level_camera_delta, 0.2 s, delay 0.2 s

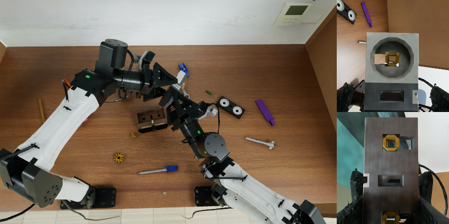R 22 550 306, -50 -27 82, -37 93 8, 50. L 8 541 342, 93 35 7, 35 -93 -7, 79. Camera 878, 1 90 43, 100 -2 0

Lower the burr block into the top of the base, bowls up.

R500500500500500500458 L500501500500500500458
